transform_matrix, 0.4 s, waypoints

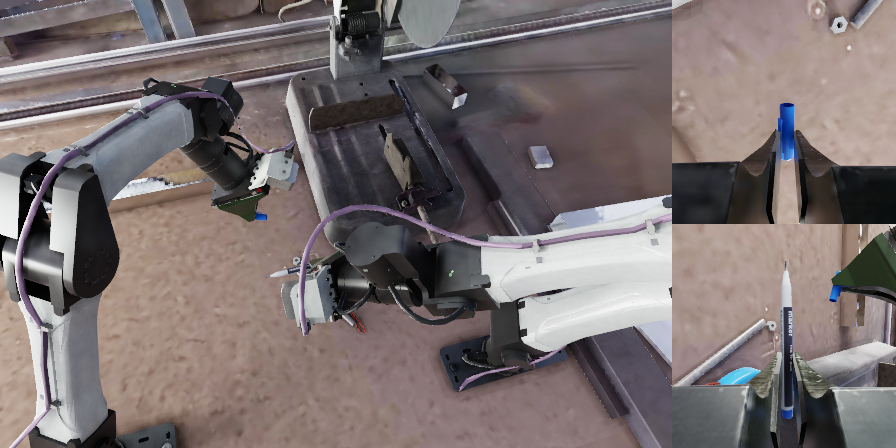R 180 -43 114, 50 70 -52, 71 1 70, 9. L 339 38 74, -21 -45 -87, -93 36 4, 10. Camera -125 5 717, 52 -14 -84, -26 -97 0
right matrix: -0.493 0.715 0.496 0.180 0.715 0.009 0.699 -0.043 0.495 0.699 -0.515 0.114; gripper: 0.009
left matrix: -0.292 -0.933 -0.210 0.339 -0.819 0.357 -0.449 0.038 0.494 0.041 -0.869 0.074; gripper: 0.010

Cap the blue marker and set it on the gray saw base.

right matrix: -0.493 0.715 0.496 0.180 0.715 0.008 0.699 -0.043 0.496 0.699 -0.515 0.114; gripper: 0.000
left matrix: -0.302 -0.934 -0.193 0.337 -0.813 0.357 -0.460 0.041 0.499 0.018 -0.867 0.102; gripper: 0.000
